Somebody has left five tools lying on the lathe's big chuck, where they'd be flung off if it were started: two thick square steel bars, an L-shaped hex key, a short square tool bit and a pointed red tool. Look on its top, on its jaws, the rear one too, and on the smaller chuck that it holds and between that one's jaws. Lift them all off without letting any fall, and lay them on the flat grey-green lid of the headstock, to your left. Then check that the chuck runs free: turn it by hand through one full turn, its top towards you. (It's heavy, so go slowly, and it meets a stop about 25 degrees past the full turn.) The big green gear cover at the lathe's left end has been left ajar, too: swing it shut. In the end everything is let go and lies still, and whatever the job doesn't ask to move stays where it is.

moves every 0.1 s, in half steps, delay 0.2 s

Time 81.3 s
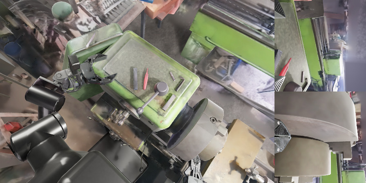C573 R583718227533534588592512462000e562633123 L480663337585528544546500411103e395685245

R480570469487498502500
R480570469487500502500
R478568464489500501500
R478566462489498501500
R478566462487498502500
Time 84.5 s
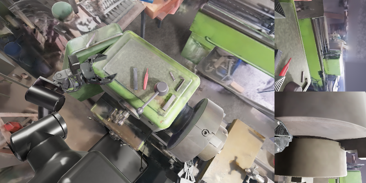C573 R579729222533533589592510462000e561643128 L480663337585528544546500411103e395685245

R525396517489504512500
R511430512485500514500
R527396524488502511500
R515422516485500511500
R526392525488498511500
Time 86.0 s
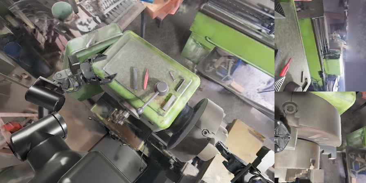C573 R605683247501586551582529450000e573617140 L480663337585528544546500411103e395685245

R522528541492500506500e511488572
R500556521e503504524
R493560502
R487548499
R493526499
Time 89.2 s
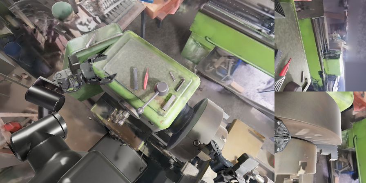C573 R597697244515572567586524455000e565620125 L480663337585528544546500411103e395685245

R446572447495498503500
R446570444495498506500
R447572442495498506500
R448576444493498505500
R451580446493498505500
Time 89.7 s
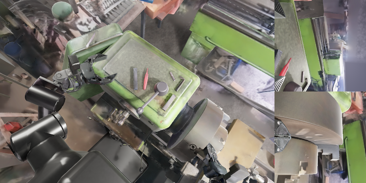C573 R594700240520565574588521457000e560620118 L480663337585528544546500411103e395685245

R453578448495498503500
R456574445495500503500
R456572445493500505500
R459574447493500505500
R462574453493500505500
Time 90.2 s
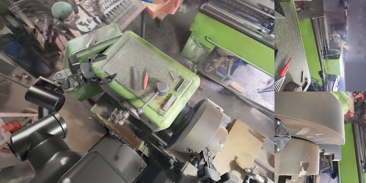C573 R591703236524557579589518459000e558620115 L480663337585528544546500411103e395685245

R465574458493500505500
R468572458495500503500
R468568455493500502500
R468566455492500503500
R471568461493500505500
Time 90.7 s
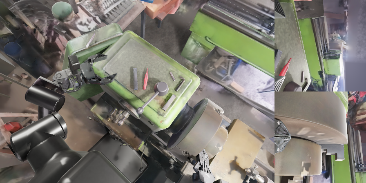C573 R588707233527549583590516460000e557621115 L480663337585528544546500411103e395685245

R475568465493500502500
R474568463492500503500
R474564460490500505500
R473564458489500503500
R475564462489500503500
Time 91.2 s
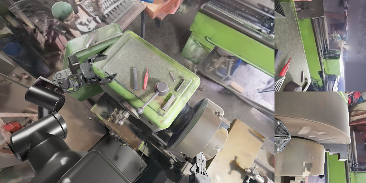C573 R586710231529544585591515461000e558624117 L480663337585528544546500411103e395685245

R477566466490500505500
R477568466490500505500
R475566462489500503500
R473566458489500503500
R473568458489500503500
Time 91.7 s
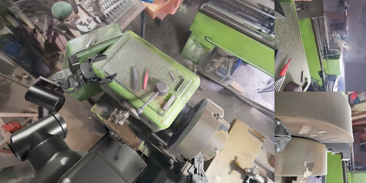C573 R585713230530541586591514461000e560627118 L480663337585528544546500411103e395685245

R474572460489500503500
R475576462488500505500
R475576462486500504500
R473574458486500504500
R472574454488498505500
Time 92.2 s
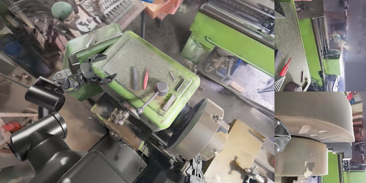C573 R584715229532536588591512462000e561631121 L480663337585528544546500411103e395685245

R472574454486498504500
R473578458486500504500
R475580462486500504500
R475580462486500504500
R473578458485500502500
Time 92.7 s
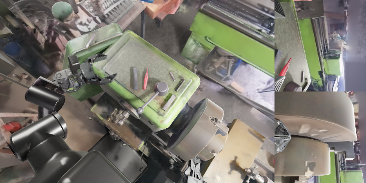C573 R583718228533532589592512462000e562635123 L480663337585528544546500411103e395685245

R473576455485498502500
R473576455486498504500
R475576459487498502500
R477578463486500501500
R477578463485500502500
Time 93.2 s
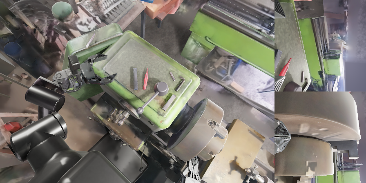C573 R582722226533528590592510463000e562640126 L480663337585528544546500411103e395685245

R475576462485498502500
R475574462486498501500
R476574460487500502500e497528516
R475572462487500502500
R477572466486498501500
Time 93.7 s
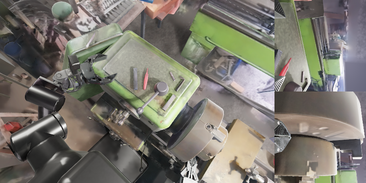C573 R581726225535524591592510462000e562646130 L480663337585528544546500411103e395685245

R478572467486498501500
R480564469487498499500
R481558473490498499500
R485550478492500501500
R486540485494500500500
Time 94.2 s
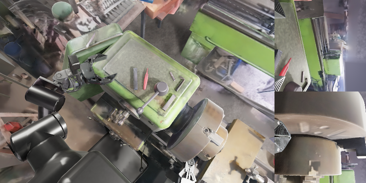C573 R580730223535521591593508463000e561651133 L480663337585528544546500411103e395685245

R490530491
R493522493494498500500
R494518495
R494516498
R494516498
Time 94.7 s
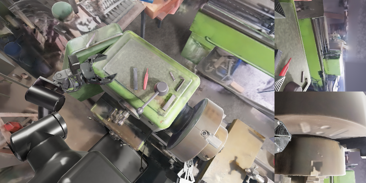C573 R580733223535521591593507463000e560653134 L480663337585528544546500411103e395685245

R494516498
R500500500500500500500
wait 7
R497484489497500503500 L483504517499498504460
R493468478493500505500 L465508536499498507460
R495436461491500508500 L437510567499494513460
R494414452488502511500 L417514587500492518460e440466567
R497414452489502509500 L408514598500492521460e433454572
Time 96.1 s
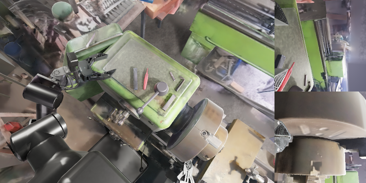C573 R577728218533528590593509464000e559644127 L473666344583533545548501412067e391682251

R496422462493502507500 L404520599499492523460
R500442473496502504500 L404520599499492523460
R502456480496502502500 L405518598499492523470
R504472493 L405518598499492523485
R506484500 L405520598499492523500
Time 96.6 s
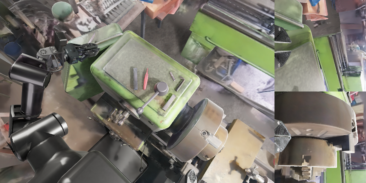C573 R575713208531538587592512462000e554623113 L449670369572548550553509416002e379672267

R503492505 L404520596499492523500
R504494504 L404520596497492521500
R504494504 L404520596496492523500
R501496501 L405520598496492523500
L408520595499492523500
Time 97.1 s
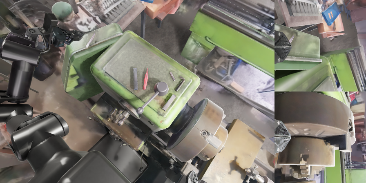C573 R575712208531538587592512462000e553620111 L424675394557562554556519419000e372658281

L407522596499492523500
L412538593497492521500
L418550593496492520500
L435576579497494516500
L453594568498496511500
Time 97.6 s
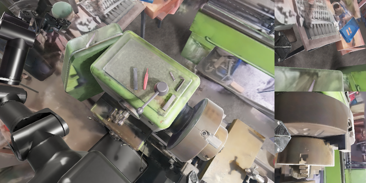C573 R575711208532538587592512462000e553620111 L401684418541572556557528423000e374645296

L474608544498496506500
L488600532
L509578511
L520554499
L521532476
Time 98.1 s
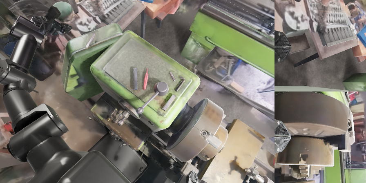C573 R575711208532538587592512462000e553620111 L395710428535575556557530424000e382642306

L520520456
L513514450495498503500
L507516450492496501500
L509508457493496499500
L509506460494496498500
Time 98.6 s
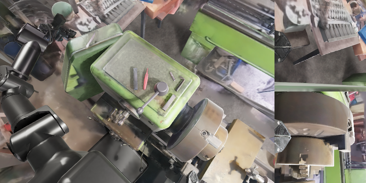C573 R575711208532538587592512462000e553620111 L400713420535575556559529424000e378646300

L513504461494496498500
L512504460493496496500
L520506456491496495500
L517506459493496496500
L518502462496496496500
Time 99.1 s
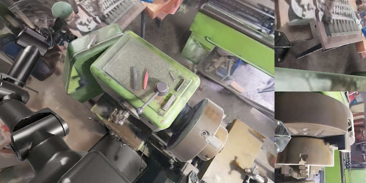C573 R575711208532538587592512462000e553620111 L403714411534578553563523426000e373648293

L516502464494494495500
L519502463493494496500
L519500466494494498500
L522500466497492497500
L523502465498490496500
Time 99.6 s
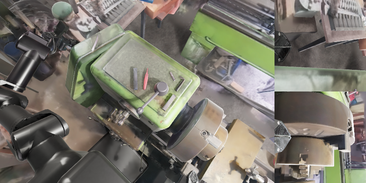C573 R575711208532538587592512462000e553620111 L408714402533579551568517428000e371651288

L525502463497492495500
L526500464496492496500
L527498470497490497500
L530494473500490497500
L528496474498492496500
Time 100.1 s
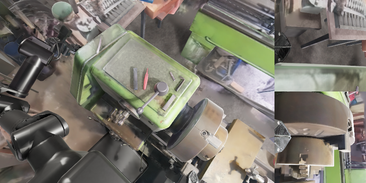C573 R575711208532538587592512462000e553620111 L413715393530581551574514434000e371656283

L527496476500492494500
L524496479500492494500
L524498479498492496500
L523496483500494497500
L525496484500494497500
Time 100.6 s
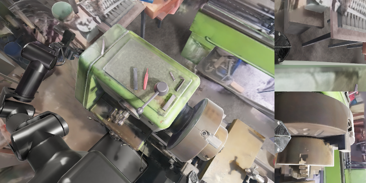C573 R575711208532538587592512462000e553620111 L418715387527581552580512441000e374662279

L520500486
L522498487
L515498492
L514500494
L514500494
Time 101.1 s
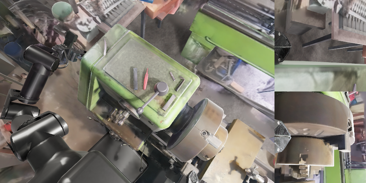C573 R575711208532538587592512462000e553620111 L420714385525580554582512444000e376665278

L515500492
L515502492
L514502494
L514502494
L515502492
R500500500500500500540 L493496507500502497540
R500500500500500500540 L474490523499502499540
R500500500500500500540 L449468524499500501540
R500500500500500500534 L435448522500498503526
R500500500500500500522 L435434504503498503513
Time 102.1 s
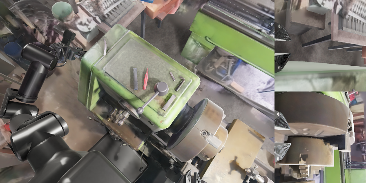C573 R575711208532538587592512462039e553620111 L416711388527580553582511443037e374663279

R500500500500500500512 L445428483500498503506
L461442481
L472454489e474468490
L485480492e483478493
L490494499
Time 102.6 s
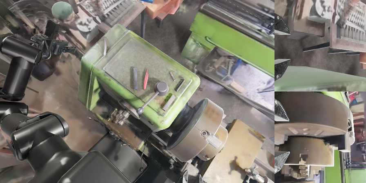C573 R575711208532538587592512462060e553620111 L405696386526580554582511444050e369655279

hold
hold
hold
hold
hold
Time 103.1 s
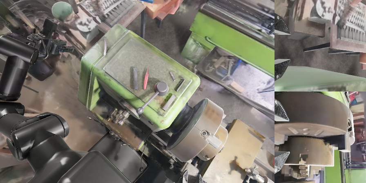C573 R575711208532538587592512462060e553620111 L403695386525581554582512445050e367653278

hold
hold
hold
hold
hold
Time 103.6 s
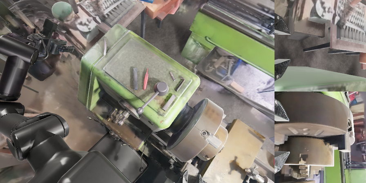C573 R575711208532538587592512462060e553620111 L403695386525580554582512444050e367653278

hold
hold
hold
hold
hold
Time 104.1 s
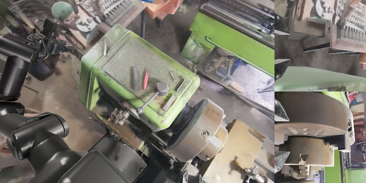C573 R575711208532538587592512462060e553620111 L403695386525581554582512444050e367653278

done
